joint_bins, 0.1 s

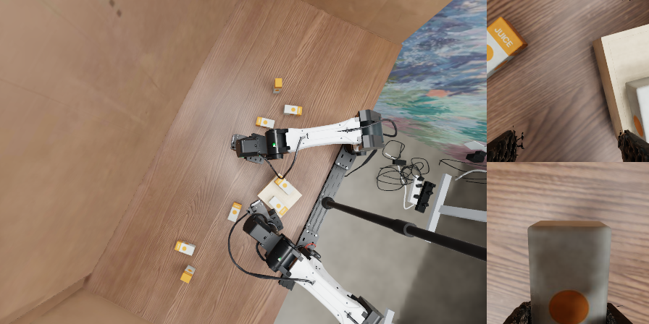R joints 32 114 91 -53 4 18, 386 -33 106, 28 9 -96, 23 -97 -2, 36. L joints -13 69 52 -58 6 19, 236 179 139, 22 -16 -96, -55 -84 1, 60. Camera 366 72 964, 3 -6 -100, -90 -44 0

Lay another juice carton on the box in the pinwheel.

133 123 124 128 127 119 70 134 132 132 125 129 140 172
